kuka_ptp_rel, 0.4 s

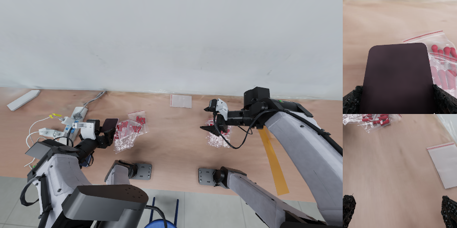R joints -9 76 56 -62 -51 -80, 248 -123 163, 20 76 -62, 97 -26 -1, 93. L joints 72 57 31 -45 50 64, 180 349 107, 79 -5 -61, -4 -100 4, 69. Camera 71 16 573, 42 4 -91, 7 -100 -1

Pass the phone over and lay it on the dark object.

R: GRIP(94.0)
L: PTP_REL {A1 11.45, A2 -2.54, A3 -3.70, A4 6.30, A5 -2.17, A6 -6.78}
L: GRIP(59.1)
